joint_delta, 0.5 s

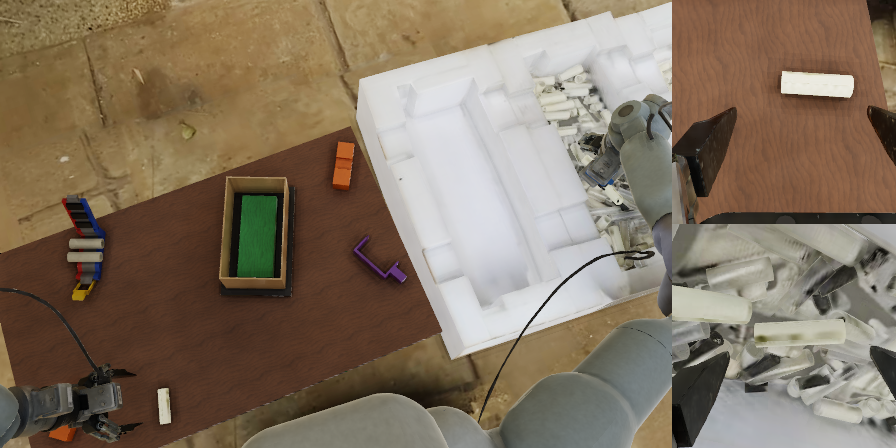R joints -13 30 -46 40 -42 34 -39, 453 -712 155, 13 -23 -96, 87 50 0, 90. L joints 117 -3 -47 -105 -18 -7 52, 252 323 241, -3 -50 -87, -100 6 0, 84. Camera 98 -5 1447, 29 -9 -95, -29 -96 0

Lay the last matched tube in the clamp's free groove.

R500500500500500500500501 L512535535504504468458500
